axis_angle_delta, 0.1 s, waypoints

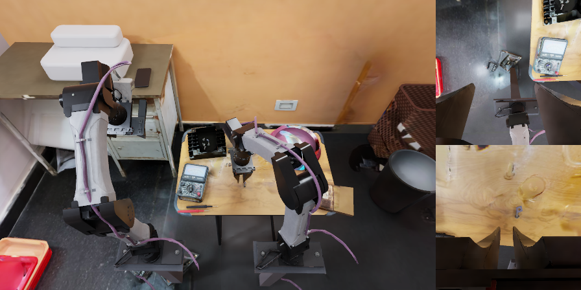R 257 -75 50, 5 5 -100, 13 -99 -5, 18. L 273 269 312, 48 -1 -88, -3 -100 -1, 87. Camera -178 -24 905, 57 4 -82, 2 -100 -3

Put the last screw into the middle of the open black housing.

right position: -0.6 -1.4 -1.8; rotation: -0.74 0.67 0.09 3.3; gripper: 1.7
left position: 0.0 0.0 0.0; rotation: 0.02 -0.89 -0.46 0.1
